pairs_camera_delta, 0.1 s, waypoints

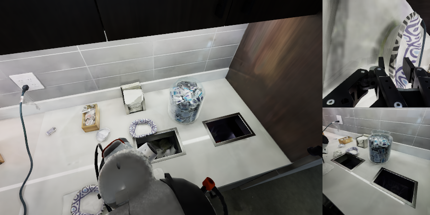R -277 417 714, -69 70 18, -48 -25 -84, 34. Camera 855, 0 -61 -79

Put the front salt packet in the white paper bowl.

position x=+29 y=-54 z=-19 rotation rx=+4.8 ry=+6.0 rz=-5.1 grip=+1
